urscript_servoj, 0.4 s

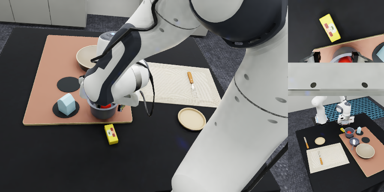R joints 38 1 -8 -156 -1 156 90, 346 204 129, -1 -1 -100, 24 97 -1, 62. Camera -202 251 727, 69 -21 -69, -15 -98 15
servoj([0.6641, 0.0134, -0.1328, -2.7185, -0.0112, 2.7236, 1.5645])
rq_move(56)

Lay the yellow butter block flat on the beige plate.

servoj([0.6629, 0.1256, -0.0779, -2.8451, 0.0565, 2.9728, 1.1123])
rq_move(57)
